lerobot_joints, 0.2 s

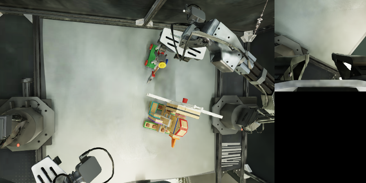R joints -33 29 -31 -3 93 78, 267 -53 174, 1 -3 -100, 32 95 -3, 53. L joints -32 -30 35 -1 85 -60, -110 303 198, -5 -2 -100, -85 -52 5, 50. Camera 144 198 711, -3 -24 -97, 1 -97 24
{"right_j1.pos": -32.7, "right_j2.pos": 29.5, "right_j3.pos": -31.2, "right_j4.pos": -2.6, "right_j5.pos": 93.5, "right_j6.pos": 77.7, "right_grip.pos": 97, "left_j1.pos": -32.1, "left_j2.pos": -30.3, "left_j3.pos": 34.9, "left_j4.pos": -0.6, "left_j5.pos": 84.8, "left_j6.pos": -60.4, "left_grip.pos": 91}

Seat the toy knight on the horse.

{"right_j1.pos": -28.8, "right_j2.pos": 27.2, "right_j3.pos": -30.1, "right_j4.pos": -3.5, "right_j5.pos": 93.6, "right_j6.pos": 81.5, "right_grip.pos": 98, "left_j1.pos": -32.1, "left_j2.pos": -30.3, "left_j3.pos": 34.9, "left_j4.pos": -0.6, "left_j5.pos": 84.8, "left_j6.pos": -60.4, "left_grip.pos": 92}
